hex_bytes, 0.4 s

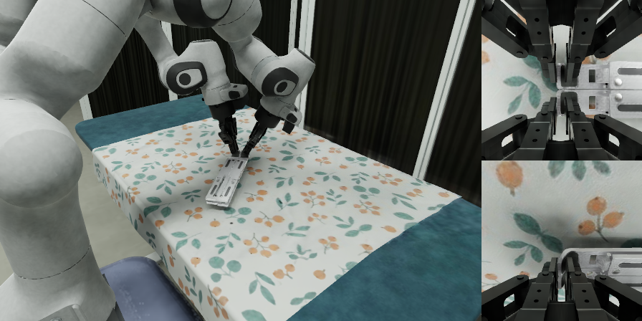R 22 472 960, -46 88 11, -22 0 -98, 8. L -24 472 971, 26 97 -6, -22 0 -98, 8. Camera 528, 0 47 88, 100 0 0

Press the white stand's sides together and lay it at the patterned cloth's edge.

7F77FD8007F680C8089EE8037FC7FB800800800FFF
